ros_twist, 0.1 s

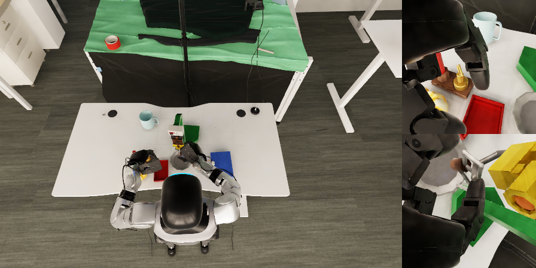R 344 36 114, 13 86 -49, 99 -15 0, 44, tips 2 57 132, -1 111 128, -44 44 62. L 280 164 126, -1 -33 -94, -99 13 -3, 44, tips 15 -55 131, 13 -106 135, -33 -36 59. Camera -162 -46 1157, 50 -2 -86, -5 -100 0

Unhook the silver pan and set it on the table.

right_twist: {linear: {x: 0.000, y: 0.000, z: 0.000}, angular: {x: 0.00, y: 0.00, z: 0.00}}
right_gripper: {position: 0.041}
right_thumb: {thumb_x: 0.000, thumb_y: 0.000, thumb_z: 0.000}
right_index: {index_x: 0.000, index_y: 0.000, index_z: 0.000}
right_middle: {middle_x: 0.000, middle_y: 0.000, middle_z: 0.000}
left_twist: {linear: {x: 0.085, y: 0.089, z: -0.007}, angular: {x: 0.68, y: -0.01, z: 0.12}}
left_gripper: {position: 0.041}
left_thumb: {thumb_x: 0.000, thumb_y: 0.000, thumb_z: 0.000}
left_index: {index_x: 0.000, index_y: 0.000, index_z: 0.000}
left_middle: {middle_x: 0.000, middle_y: 0.000, middle_z: 0.000}
